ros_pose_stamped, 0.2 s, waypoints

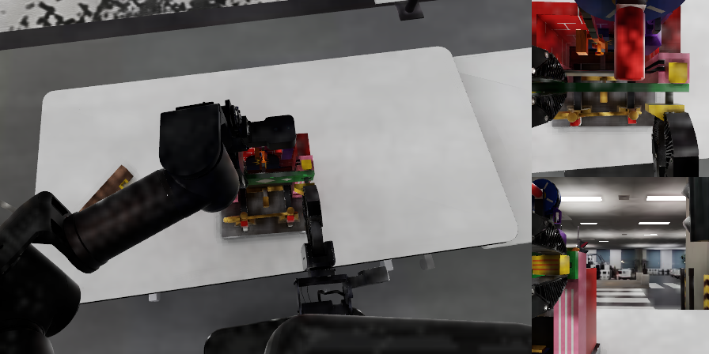R 370 -79 173, 99 -10 0, 0 0 -100, 22. L 426 55 189, -2 -14 -99, -99 11 0, 10. Camera 141 58 925, 35 -7 -93, -19 -98 0
right_pose: {position: {x: 0.3699, y: -0.0793, z: 0.1731}, orientation: {x: -0.475, y: 0.525, z: -0.526, w: 0.473}}
right_gripper: {position: 0.0217}
left_pose: {position: {x: 0.4264, y: 0.0554, z: 0.1887}, orientation: {x: 0.664, y: -0.744, z: 0.046, w: 0.055}}
left_gripper: {position: 0.0102}

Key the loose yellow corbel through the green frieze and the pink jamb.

right_pose: {position: {x: 0.3719, y: -0.0793, z: 0.1730}, orientation: {x: -0.474, y: 0.524, z: -0.526, w: 0.473}}
right_gripper: {position: 0.0000}
left_pose: {position: {x: 0.4263, y: 0.0555, z: 0.1888}, orientation: {x: 0.664, y: -0.745, z: 0.045, w: 0.055}}
left_gripper: {position: 0.0000}
